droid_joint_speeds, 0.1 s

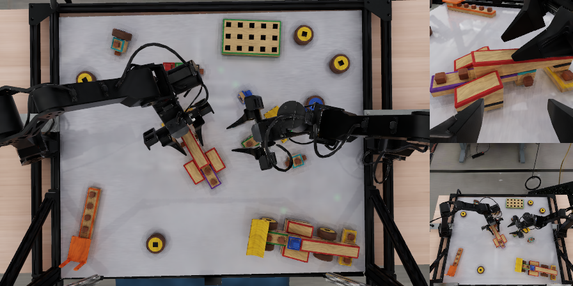R joints -11 93 29 36 -21 -12, 14 -58 80, -20 88 -44, 97 22 1, 52. L joints 21 115 69 -31 58 72, -5 48 73, -75 -42 -51, 49 -87 -1, 45. Camera 0 -11 858, 0 0 -100, -1 -100 0

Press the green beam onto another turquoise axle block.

[0.16, 0.15, 1.05, -2.08, 0.41, -0.33, 0.36, 0.13, -0.97, -0.30, -0.45, -0.88, -0.75, 0.43]
